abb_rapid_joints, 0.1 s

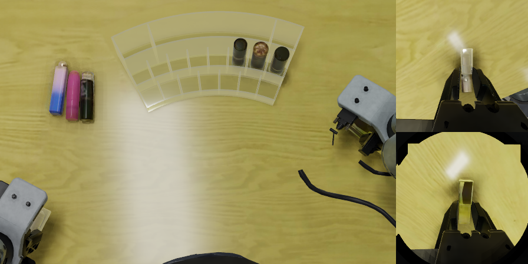R joints -36 -54 19 0 -7 64 70, 265 -259 19, 14 14 -98, 67 -74 0, 21. L joints 2 79 4 -29 -57 65 -17, 188 240 25, 25 -20 -95, -58 -81 2, 19. Camera 107 14 954, 20 -3 -98, -12 -99 0
T_ROB_R: MoveAbsJ [-36.2,-53.7,19.4,0.4,-6.8,63.9,69.6], vmax, fine, tool0;
T_ROB_R: g_MoveTo 21.2;
T_ROB_L: MoveAbsJ [2.4,79.0,4.4,-29.3,-57.3,64.6,-16.6], vmax, fine, tool0;
T_ROB_L: g_MoveTo 18.9;

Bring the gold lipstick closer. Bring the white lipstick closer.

T_ROB_R: MoveAbsJ [-35.6,-52.9,19.0,0.9,-6.6,63.4,69.0], vmax, fine, tool0;
T_ROB_R: g_MoveTo 0.0;
T_ROB_L: MoveAbsJ [2.8,79.6,0.5,-27.0,-51.9,59.6,-19.5], vmax, fine, tool0;
T_ROB_L: g_MoveTo 0.0;
